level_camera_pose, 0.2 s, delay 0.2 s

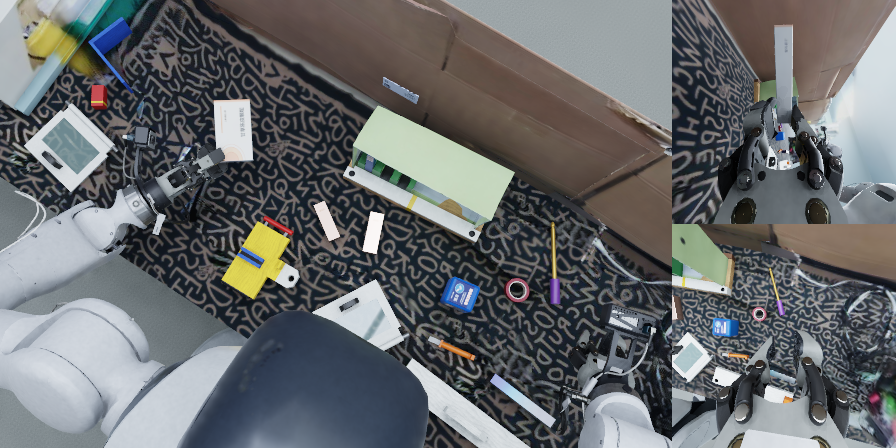R 418 1056 -10, 18 79 59, 95 0 -30, 24. L -213 1125 315, 83 0 55, 10 -98 -15, 18. Camera 1272, 0 99 17, 100 0 0
R605764247518579559595500470024 L447781329583500555510402485018

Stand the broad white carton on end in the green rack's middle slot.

R605764248518579559595500470025 L456780324575497566492400505000
